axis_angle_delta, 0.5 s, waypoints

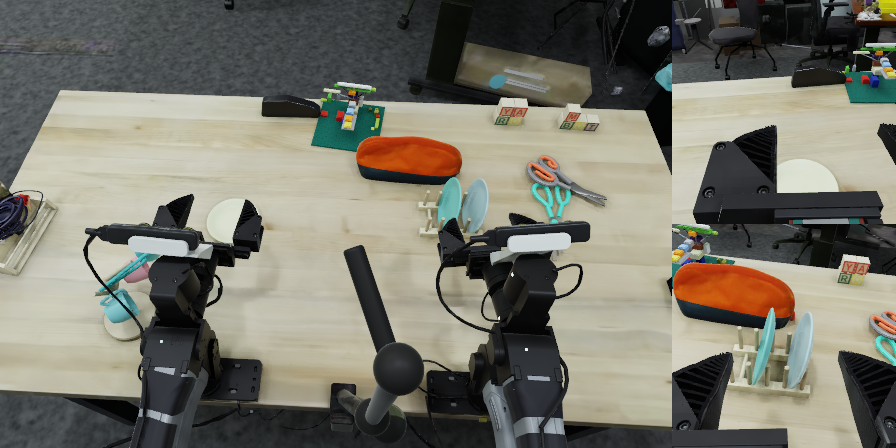R 263 -234 170, 98 8 -20, 10 -99 9, 93. L 263 239 184, 100 -4 -3, -4 -100 -4, 93. Camera -196 0 869, 53 3 -85, 6 -100 0

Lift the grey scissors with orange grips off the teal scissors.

right position: 2.1 -0.9 5.0; rotation: -0.69 0.66 0.31 15.7
